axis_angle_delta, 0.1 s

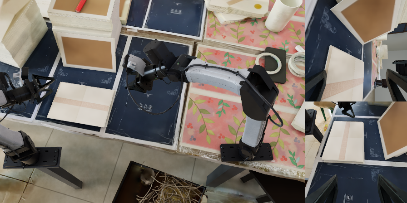R 243 32 166, 10 77 -63, 99 -13 0, 62. L 276 364 73, 52 -78 -34, 2 -39 92, 95. Camera -256 -29 1026, 43 -2 -90, -3 -100 1

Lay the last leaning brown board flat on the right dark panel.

right position: 0.0 0.0 0.0; gripper: 6.1
left position: 0.7 0.2 3.6; rotation: 0.83 -0.56 0.04 3.8; gripper: 9.6
